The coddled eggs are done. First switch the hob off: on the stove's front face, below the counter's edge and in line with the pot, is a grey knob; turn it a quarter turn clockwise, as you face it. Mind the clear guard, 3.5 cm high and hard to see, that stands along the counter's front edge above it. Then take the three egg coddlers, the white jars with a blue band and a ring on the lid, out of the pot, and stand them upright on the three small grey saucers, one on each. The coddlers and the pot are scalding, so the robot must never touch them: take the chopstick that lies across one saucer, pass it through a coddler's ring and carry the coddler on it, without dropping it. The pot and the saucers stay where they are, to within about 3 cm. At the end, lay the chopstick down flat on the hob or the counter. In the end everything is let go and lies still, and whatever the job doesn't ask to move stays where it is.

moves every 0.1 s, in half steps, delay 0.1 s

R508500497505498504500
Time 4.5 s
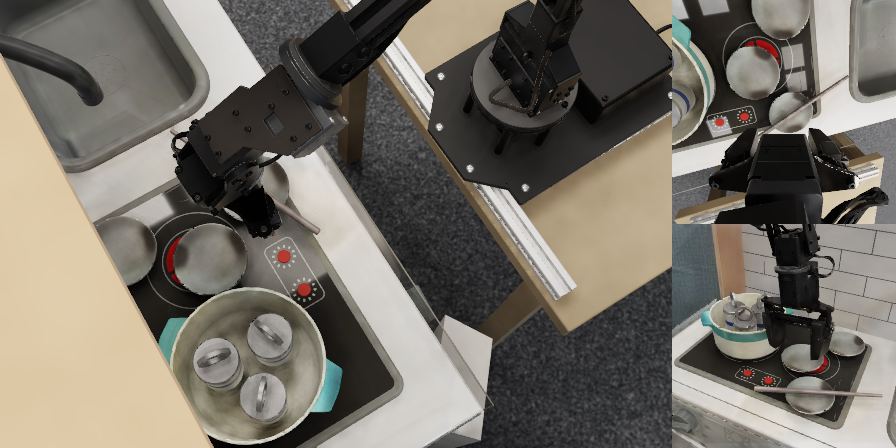C573 R480653306500598520537519409053

R519498497509498506500
R537498495518492510496
R557500492526490512500
R565496487529486515494
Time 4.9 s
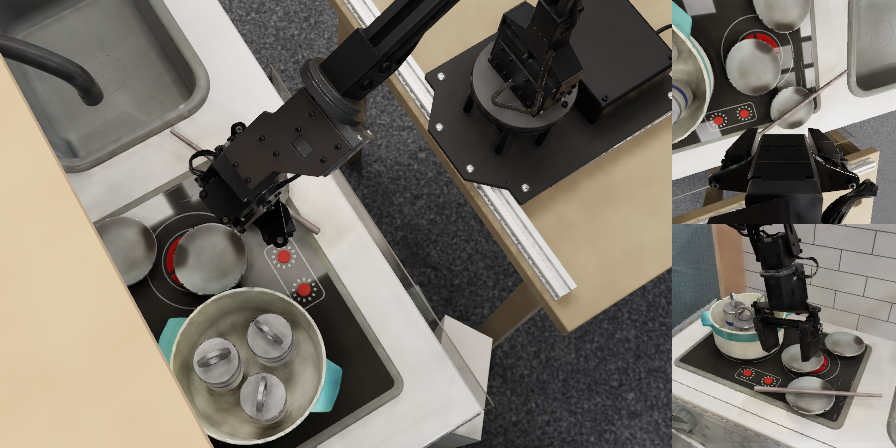C573 R485654304493595530536531412050

R564498485532484517495
R565500487534484516494
R565502487534484516500
R562500486535484518494
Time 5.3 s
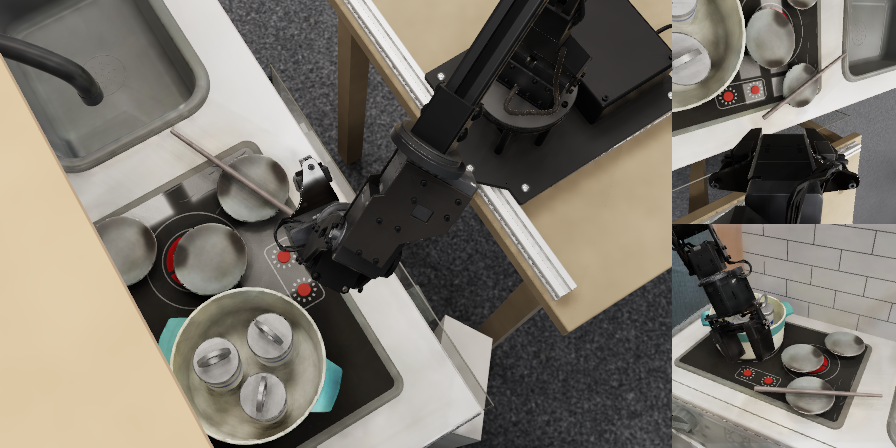C573 R497654300477585547537552423043

R562498486533482519500
R561498480533482519494
R559496477532484520500
R560498478531486518495
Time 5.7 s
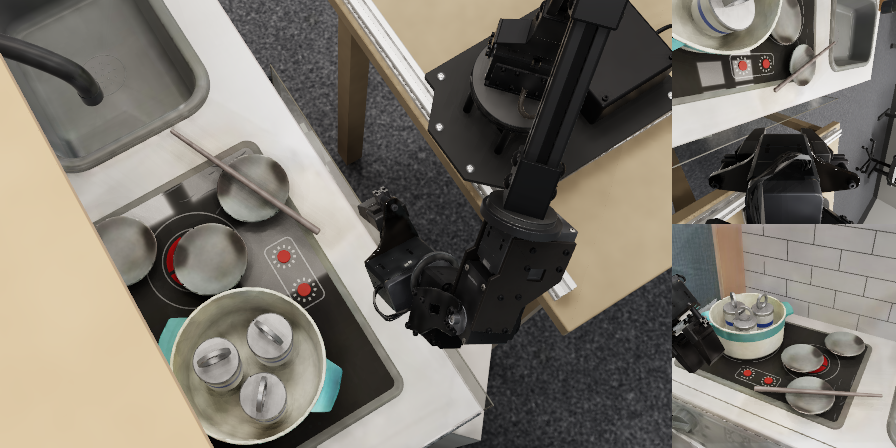C573 R509654296462569562534573441036

R564498481531488518500
R560502478531488518500
R555506479530488517500
R545514485531488518500
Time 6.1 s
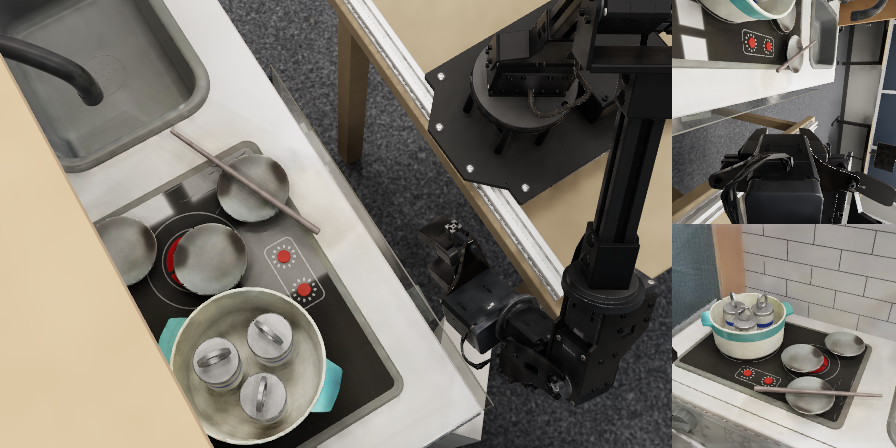C573 R520654292447548570528588461033

R537520488532490520500
R526530488532488520494
R516538488530486521494
R507546493531488523500
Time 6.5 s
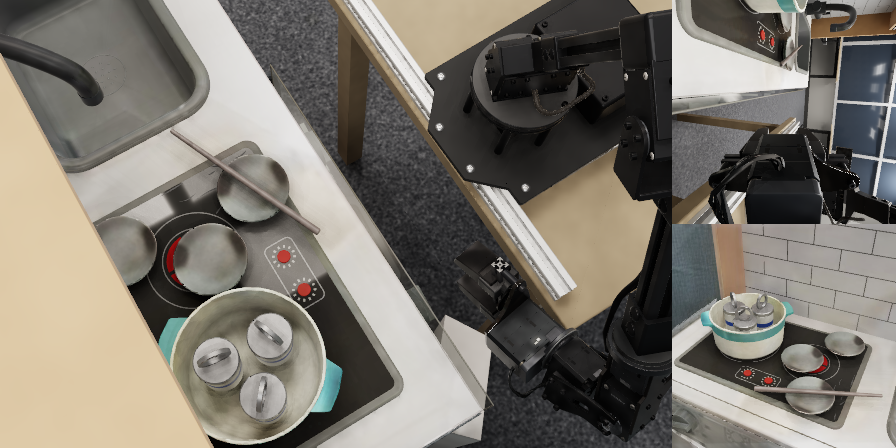C573 R525660290437525573518597482028

R501552494531488523500
R497554495531488523500
R494556494531488523500
R494554494530488521500
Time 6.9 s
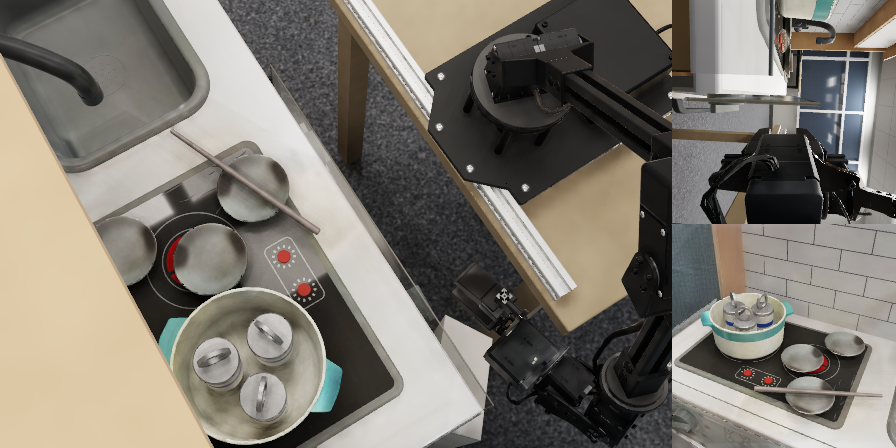C573 R525672289429500570504600504027

R497548495526490519500
R498534497520492516500
R498528497516494514500
R500522496512494511500
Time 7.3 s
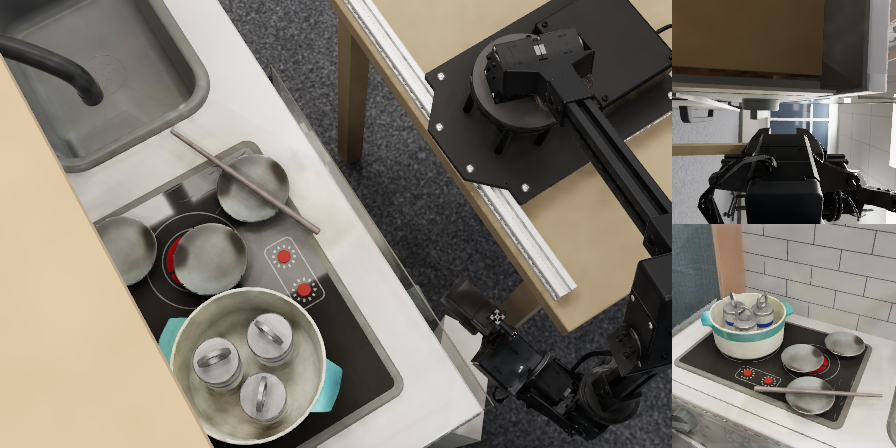C573 R524680289426483565494598519027

R498518494511496510500
R498514494508496509500
R500512496507496507500
R501508494506496506500
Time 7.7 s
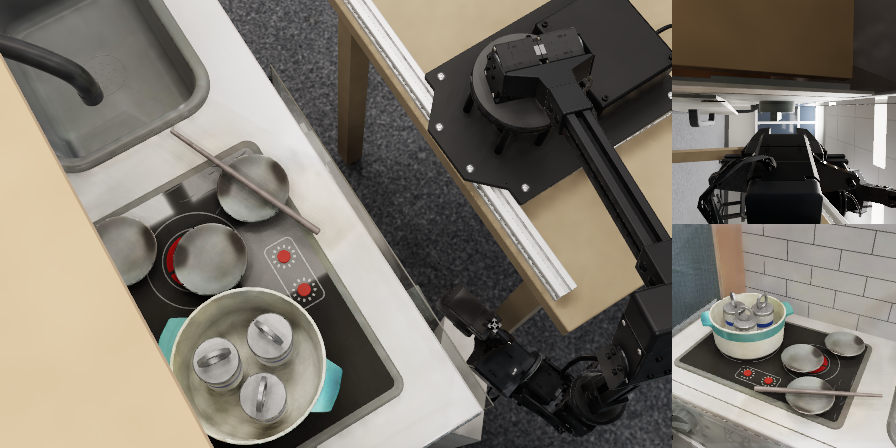C573 R524684289425476562489596525027

R500508493508498505500
R500508493510498505500
R500508496509498504500
R500502496
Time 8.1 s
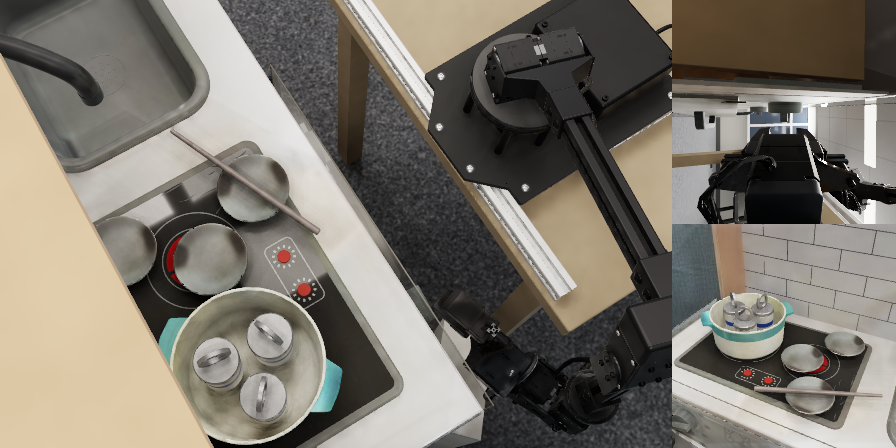C573 R524686289425471560486595529027

R501498494
R501496494
R500494493
R501496494
R501496494
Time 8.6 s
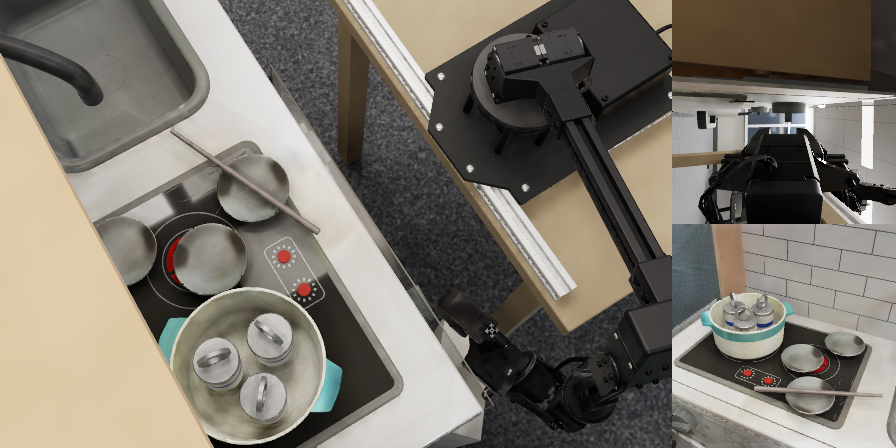C573 R524687289425470559486595529027

R501496494
hold
hold
hold
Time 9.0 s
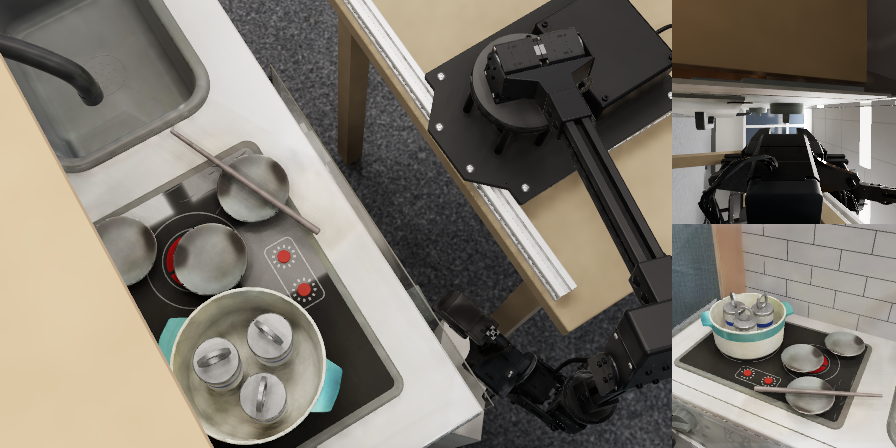C573 R524686289425470559485594530027

R485494510498500501500
R471488518496500500500
R477492517
R477488520
R476486518
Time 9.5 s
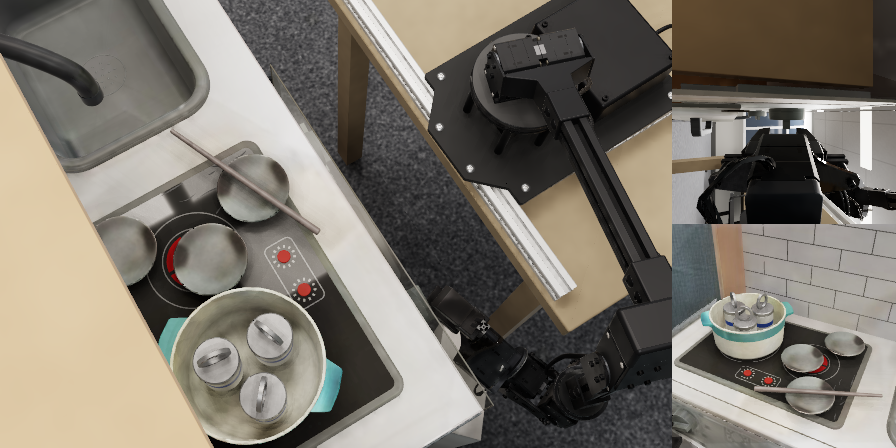C573 R521685290424470558484594529027

R480488517
R489494512501502502472
R495498508499502503472
R497498507498502501486
